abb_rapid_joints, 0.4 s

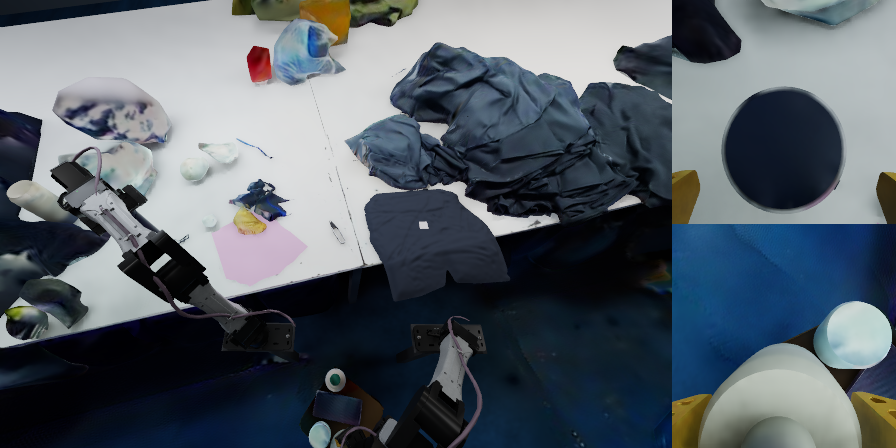R joints 140 141 54 30 11 16, -310 18 -155, -29 49 -82, 86 51 0, 70. L joints 52 108 108 -54 1 0, 298 667 228, 35 46 -82, 79 -61 0, 90. Camera -122 35 905, 49 2 -87, 1 -100 -2
T_ROB_R: MoveAbsJ [140.1,141.0,54.3,30.0,11.5,16.0], vmax, fine, tool0;
T_ROB_R: g_MoveTo 70.0;
T_ROB_L: MoveAbsJ [52.4,108.5,107.8,-54.4,0.5,-0.1], vmax, fine, tool0;
T_ROB_L: g_MoveTo 89.9;

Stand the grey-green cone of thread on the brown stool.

T_ROB_R: MoveAbsJ [140.0,142.6,54.4,31.2,11.3,15.8], vmax, fine, tool0;
T_ROB_R: g_MoveTo 29.5;
T_ROB_L: MoveAbsJ [52.8,111.8,107.0,-50.9,1.0,0.4], vmax, fine, tool0;
T_ROB_L: g_MoveTo 90.6;
